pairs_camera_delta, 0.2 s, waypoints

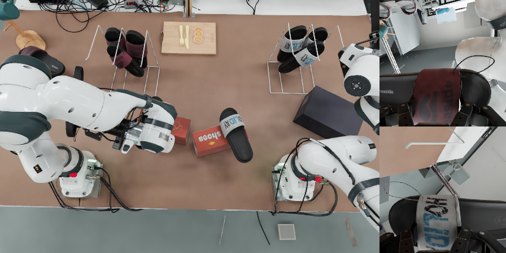R 737 -322 824, 67 -57 48, -48 -82 -31, 59. L -401 -43 808, -93 -32 -18, -20 86 -48, 67. Camera 1108, 1 -33 -95

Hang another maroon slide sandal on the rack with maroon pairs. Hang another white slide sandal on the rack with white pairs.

R: position x=-24 y=+3 z=-14 rotation rx=-5.6 ry=+6.1 rz=-15.1 grip=-40 | L: position x=-1 y=-11 z=+17 rotation rx=-13.3 ry=-2.1 rz=+7.7 grip=-39
